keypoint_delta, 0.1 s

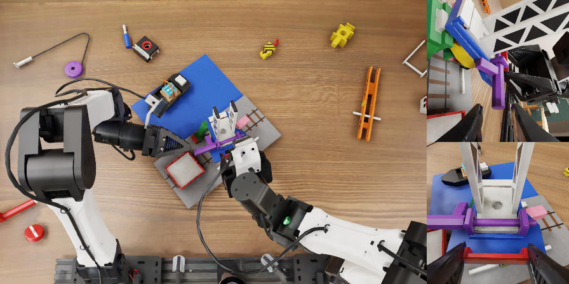R 38 784 226, -33 49 81, 93 1 37, 54. L -76 778 244, 97 21 -12, 15 -91 -39, 23. Camera 890, -1 95 31, 100 1 0

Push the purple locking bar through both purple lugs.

R513501504491498490476498497 L500500500499504502501496498
